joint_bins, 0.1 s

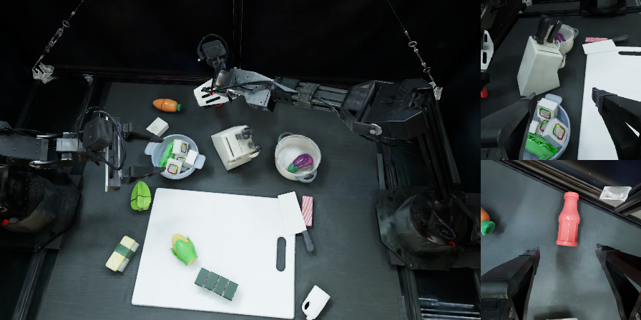R joints -27 38 -19 -27 45 52, 335 45 63, 49 26 -83, 46 -89 0, 60. L joints 16 -32 69 8 -19 -1, 87 148 175, 20 -92 -33, -98 -19 -8, 60. Camera -218 -26 787, 44 0 -90, 4 -100 2

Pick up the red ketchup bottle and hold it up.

127 132 126 128 126 128 255 128 128 128 128 128 128 255
